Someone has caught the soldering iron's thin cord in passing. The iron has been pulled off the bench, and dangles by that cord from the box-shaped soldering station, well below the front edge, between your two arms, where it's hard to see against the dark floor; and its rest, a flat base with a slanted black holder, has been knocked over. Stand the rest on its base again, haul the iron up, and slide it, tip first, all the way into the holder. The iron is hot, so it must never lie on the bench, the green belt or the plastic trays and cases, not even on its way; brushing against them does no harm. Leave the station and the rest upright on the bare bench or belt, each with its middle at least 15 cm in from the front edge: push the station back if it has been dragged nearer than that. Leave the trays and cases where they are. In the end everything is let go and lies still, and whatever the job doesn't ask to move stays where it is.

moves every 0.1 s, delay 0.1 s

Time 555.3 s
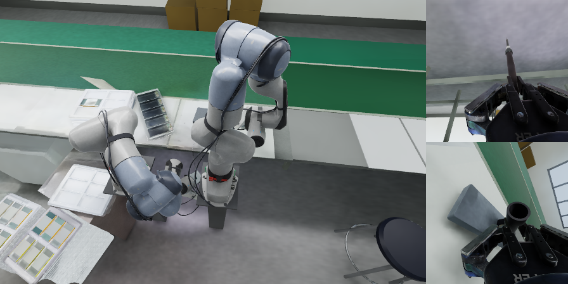C555 R564719454517544588551419530024e527576380 L472825402515580557403502523016e447684317

R504524502
R504520502
R504517502
R503514502
R503512502
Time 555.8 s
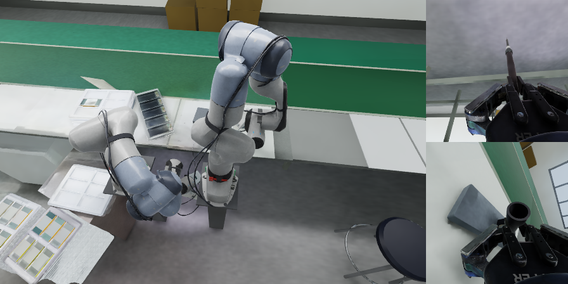C555 R564722454516544588551420531024e530578384 L472825402516580557403502523016e447684317

R502512501
R502512501
R501511501
R500500500500500500490
R500500500
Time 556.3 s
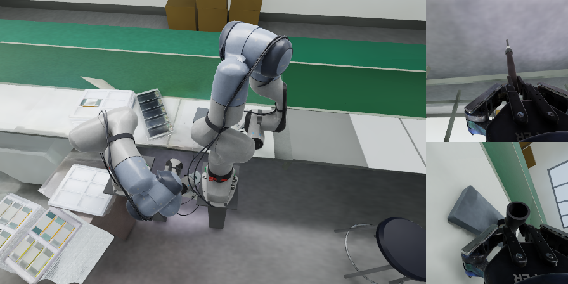C555 R564723455517543589551419530024e530579386 L472825402516580557403502523016e447684317

hold
hold
R500500500500500500523 L491489493498496502490
R500500500500500500523 L482478487497492505490
R500500500500500500523 L481477487497492505490
R499500499500500500517 L475466483496489507490
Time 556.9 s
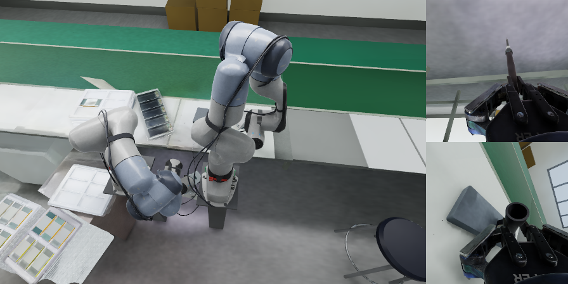C555 R564723455517543589550419529036e530579386 L471824401514581557402502522016e448683317

R498501498499500500505 L471458481495487509490
R498502498 L466453479494486511490
R498502498 L463448477492486512490
R498502498 L462445477492487512490
R498502497 L461444477491487512490
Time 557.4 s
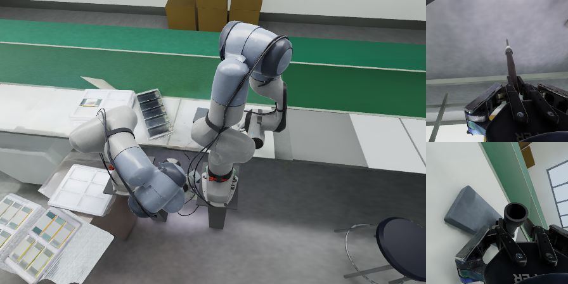C555 R565722455517543589550419529047e530579386 L464815396503584554401496511016e454668318

R498501492 L461444477490488512490
R499499487 L460445476490489512490
R499498484 L461446476489490512490
R501495481 L462446475488491511490
R502492479 L464446473487491511490
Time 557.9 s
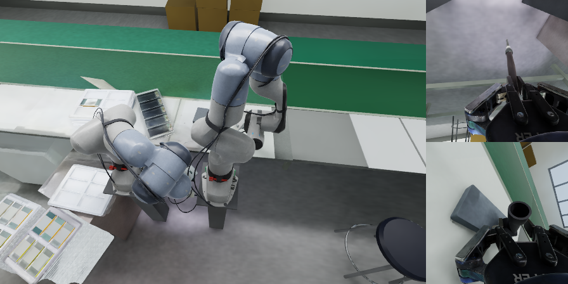C555 R564723454517544588551419530047e530579385 L453801389488589545401486501016e461647325

R502491476 L465447473487491510490
R503490475 L468445473485492510490
R503489476501498500500 L471443474484492509490
R504488479 L472441474483492509490
R503487485 L479451480487493507490
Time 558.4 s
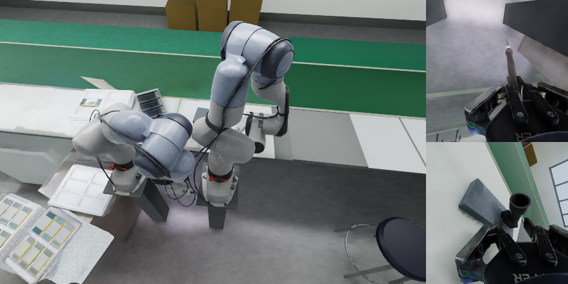C555 R565723448517545588551420531047e531578383 L443788381476592530403476496016e464626338

R506487490503497500500 L482448484486492507490
R508487494503495501500 L483446487485491508490
R510488496504495501500 L484447488485491508490
R517487498505495502500 L487442492483488508490
R521487499506495503500 L488438494482485509490
